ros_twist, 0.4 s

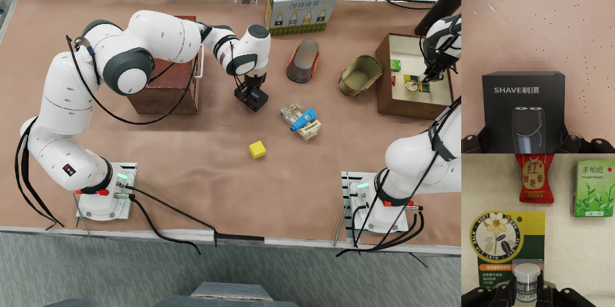R 494 -780 68, -2 -1 -100, 99 -13 -2, 25. L 395 -33 43, -3 2 -100, 76 -65 -4, 73. Camera -248 27 1080, 34 2 -94, 4 -100 0

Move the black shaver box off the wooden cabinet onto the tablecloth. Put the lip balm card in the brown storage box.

right_twist: {linear: {x: 0.000, y: 0.000, z: -0.038}, angular: {x: -0.01, y: -0.01, z: -0.01}}
right_gripper: {position: 0.000}
left_twist: {linear: {x: -0.001, y: 0.000, z: -0.024}, angular: {x: 0.00, y: 0.01, z: 0.00}}
left_gripper: {position: 0.033}
